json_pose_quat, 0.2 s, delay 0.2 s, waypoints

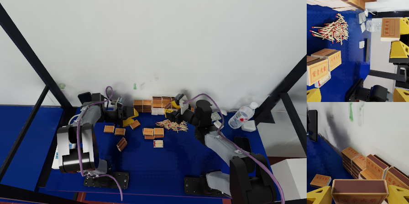R 315 -41 187, 57 78 -27, 80 -59 -3, 49. L 260 128 157, 23 -91 -35, 2 -35 94, 65. Camera -133 26 881, 56 2 -83, 7 -100 3
{"right": {"position": [0.315, -0.041, 0.187], "rotation": [0.283, -0.715, -0.350, -0.535], "gripper": 0.049}, "left": {"position": [0.260, 0.128, 0.157], "rotation": [0.565, 0.817, 0.076, 0.088], "gripper": 0.065}}

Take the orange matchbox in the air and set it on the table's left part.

{"right": {"position": [0.299, -0.022, 0.191], "rotation": [0.327, -0.666, -0.422, -0.522], "gripper": 0.045}, "left": {"position": [0.268, 0.105, 0.178], "rotation": [0.641, 0.757, 0.075, 0.103], "gripper": 0.066}}
